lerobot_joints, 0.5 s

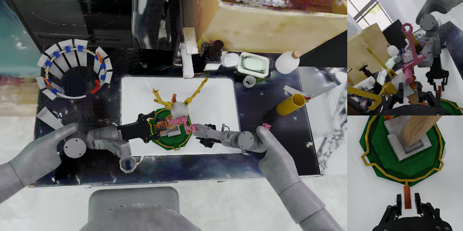R joints 1 60 -30 -96 3 10 43, 372 -255 -101, 31 45 -84, 95 -19 24, 24. L joints -36 43 75 -97 -15 -26 -10, 358 -76 98, 23 -97 -2, -84 -18 -52, 23. Camera 138 10 881, 30 -15 -94, -5 -99 15
{"right_j1.pos": 1.5, "right_j2.pos": 60.5, "right_j3.pos": -30.2, "right_j4.pos": -95.8, "right_j5.pos": 2.8, "right_j6.pos": 9.7, "right_j7.pos": 42.7, "right_grip.pos": 34, "left_j1.pos": -36.1, "left_j2.pos": 42.6, "left_j3.pos": 75.4, "left_j4.pos": -97.0, "left_j5.pos": -15.5, "left_j6.pos": -26.3, "left_j7.pos": -10.1, "left_grip.pos": 33}

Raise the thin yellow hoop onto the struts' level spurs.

{"right_j1.pos": 3.3, "right_j2.pos": 57.4, "right_j3.pos": -32.1, "right_j4.pos": -93.2, "right_j5.pos": 0.7, "right_j6.pos": 9.3, "right_j7.pos": 42.5, "right_grip.pos": 34, "left_j1.pos": -36.1, "left_j2.pos": 42.6, "left_j3.pos": 75.4, "left_j4.pos": -97.0, "left_j5.pos": -15.5, "left_j6.pos": -26.3, "left_j7.pos": -10.1, "left_grip.pos": 34}
